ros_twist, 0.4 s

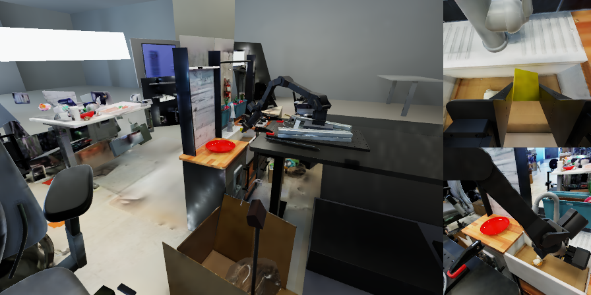R 507 -237 105, 58 3 -82, -3 -100 -6, 33. Camera 1 1207 593, 40 -83 -38, -90 -43 0

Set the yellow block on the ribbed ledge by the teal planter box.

twist: {linear: {x: 0.005, y: -0.054, z: 0.094}, angular: {x: -0.06, y: -0.03, z: 0.08}}
gripper: {position: 0.020}
